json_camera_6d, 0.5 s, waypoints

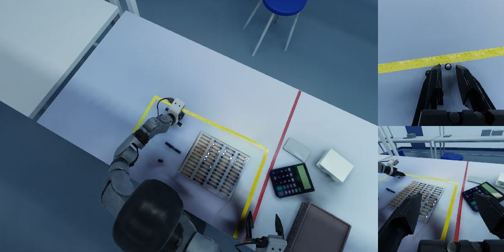R 239 290 712, 9 -85 53, 99 13 3, 80. L -37 -61 1019, 40 -32 86, 82 54 -18, 21. Camera 964, 0 -30 -95
{"right": {"position": [0.239, 0.290, 0.712], "rotation": [0.092, -0.520, -0.849, 0.992, 0.126, 0.030], "gripper": 0.080}, "left": {"position": [-0.037, -0.061, 1.019], "rotation": [0.409, -0.775, -0.481, 0.819, 0.544, -0.181], "gripper": 0.021}}

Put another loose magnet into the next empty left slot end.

{"right": {"position": [0.239, 0.290, 0.712], "rotation": [0.091, -0.520, -0.849, 0.992, 0.126, 0.030], "gripper": 0.080}, "left": {"position": [-0.037, -0.062, 1.018], "rotation": [0.409, -0.775, -0.482, 0.819, 0.544, -0.181], "gripper": 0.003}}
